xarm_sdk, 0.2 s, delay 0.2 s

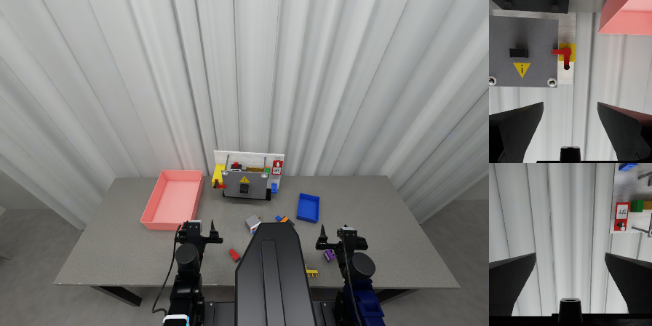R 249 -256 274, 99 -3 -13, 4 100 2, 84. L 273 239 281, 98 -5 -18, 5 100 -4, 67. Camera -105 74 996, 70 1 -72, -1 -100 -1
right.set_servo_cartesian([249.3, -255.5, 274.4, 172.9, 82.5, 171.0])
right.set_gripper_position(850)
left.set_servo_cartesian([273.0, 239.2, 281.0, -167.8, 79.7, -170.7])
left.set_gripper_position(677)

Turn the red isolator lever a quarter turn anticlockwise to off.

left.set_servo_cartesian([329.6, 233.6, 291.7, -151.6, 81.1, -155.8])
left.set_gripper_position(428)
